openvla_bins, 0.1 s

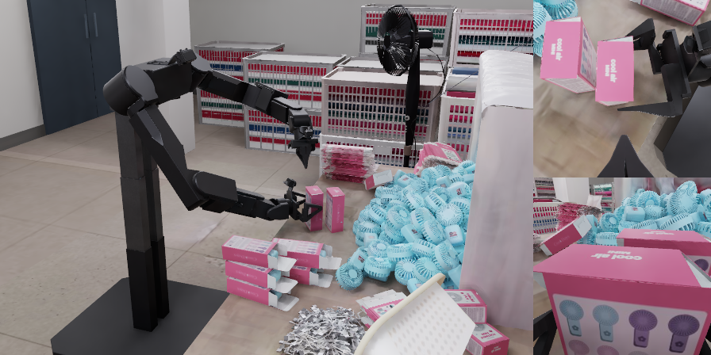R 164 92 2007, 93 -12 35, 37 32 -87, 98. L 142 -44 2043, 11 97 -23, -98 7 -20, 0. Camera 866, 0 -94 -34

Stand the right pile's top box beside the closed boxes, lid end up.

127 129 127 128 128 128 255 128 128 128 128 128 128 0
